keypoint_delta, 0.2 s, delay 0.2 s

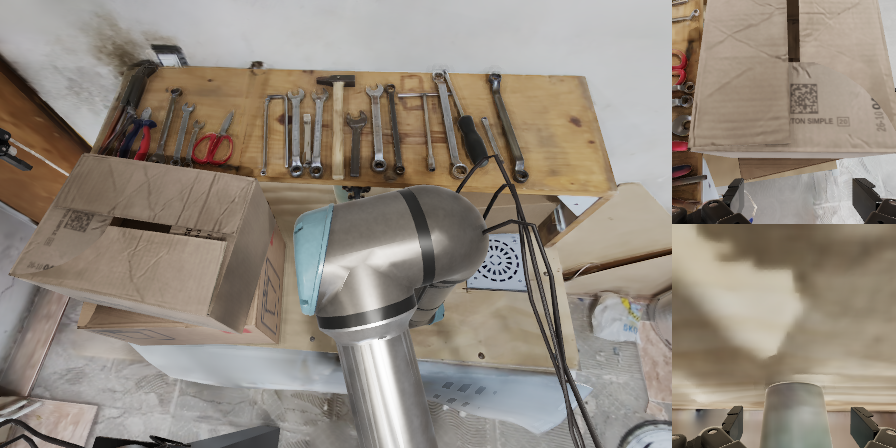R -4 843 433, 1 50 86, -100 0 1, 88. L -517 462 288, 30 95 -6, -20 0 -98, 87. Camera 886, -4 90 44, 100 5 0

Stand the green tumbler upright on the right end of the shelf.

R497499567500500501500501500 L500500500500500500500500500
